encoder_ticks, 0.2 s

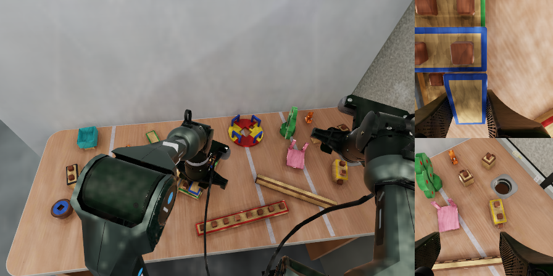R joints -32 66 -51 -4 49 4, 242 -309 200, 44 -29 -85, -55 -84 0, 60. L joints -27 103 -56 0 51 6, 268 31 37, -4 2 -100, -53 -85 0, 31. Camera -31 33 657, 59 -6 -80, -10 -100 0
1682,2804,1462,2007,2606,2090,60,1744,3219,1408,2053,2632,2120,31

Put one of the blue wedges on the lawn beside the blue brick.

1682,2804,1462,2007,2606,2090,60,1745,3239,1414,2050,2621,2117,0
